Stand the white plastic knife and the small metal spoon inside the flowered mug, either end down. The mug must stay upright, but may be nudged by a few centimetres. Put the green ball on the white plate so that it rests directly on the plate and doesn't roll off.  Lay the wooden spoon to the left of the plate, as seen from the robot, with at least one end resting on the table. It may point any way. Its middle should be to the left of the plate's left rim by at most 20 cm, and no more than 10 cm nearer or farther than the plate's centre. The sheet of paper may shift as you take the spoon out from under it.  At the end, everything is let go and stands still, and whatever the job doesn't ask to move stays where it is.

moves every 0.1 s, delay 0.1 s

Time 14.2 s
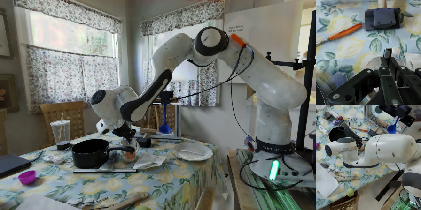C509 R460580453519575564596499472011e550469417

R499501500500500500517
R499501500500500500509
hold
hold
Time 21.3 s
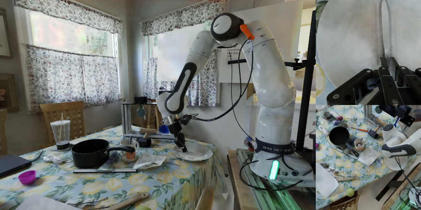C509 R538602458538591486465501406012e578448431

hold
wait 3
R498488497499499502490
R496476494499499504490
R483458490502497511490
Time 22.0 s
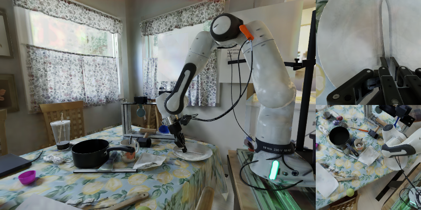C509 R538602458539591486465501406012e578448430

R472442485504495517490
R457432480506493524490
R449429477508492528490
R441435478508492529490
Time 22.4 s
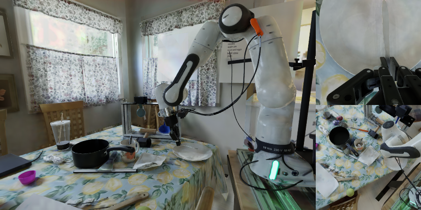C509 R526589457526596492470500405012e584442423

R436442479507492529490
R430451483506492527490
R426458487504492526490
R422463489503492525490
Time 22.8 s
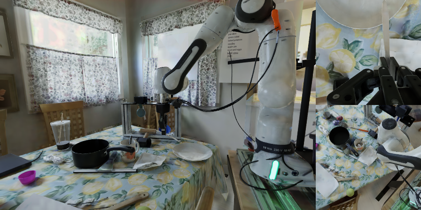C509 R504572452499600501479500402012e592437413

R417465491503492525490
R414466492502492525490
R412468491502492526490
R415473491501492526490
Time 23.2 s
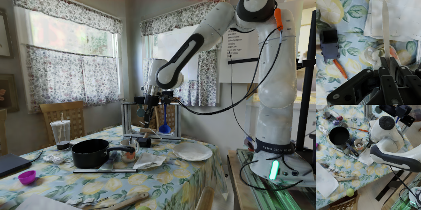C509 R483562449478597504486501401012e591437412

R418477491501492525490
R430486492500493524490
R439494493500494523490
R457508495500494521490
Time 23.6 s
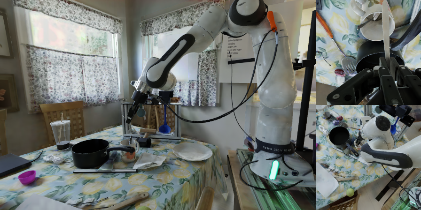C509 R457553444452588501496499400012e584441416

R472518498501495519490
R488532500501495517490
R499543501501496516490
R508548501500497514490
